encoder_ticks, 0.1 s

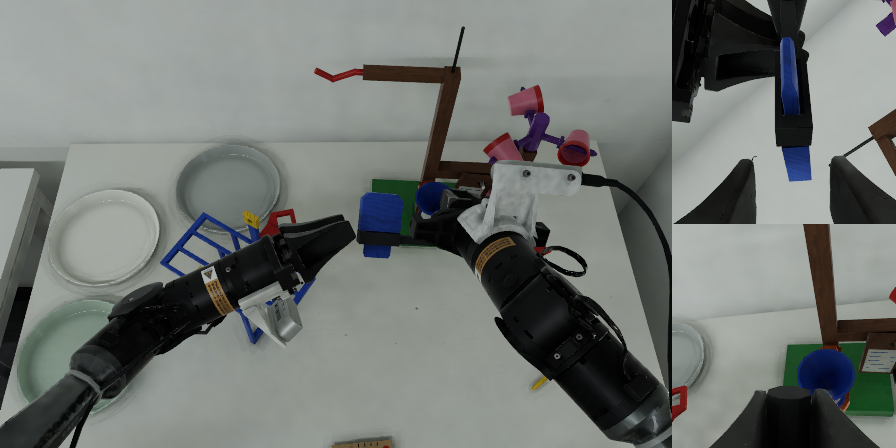R joints 39 73 -73 -34 45 56, 342 -131 338, 82 14 -55, 3 -98 -20, 16. L joints -24 84 -48 53 -59 87, 307 2 339, 40 -90 16, 67 17 -72, 29. Camera -12 5 912, 50 0 -87, 0 -100 0
2486,2876,1221,1662,2560,2690,16,1780,3003,1499,2656,1382,3032,29

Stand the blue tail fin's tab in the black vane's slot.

2486,2876,1221,1662,2560,2690,1,1784,3000,1502,2657,1386,3030,29
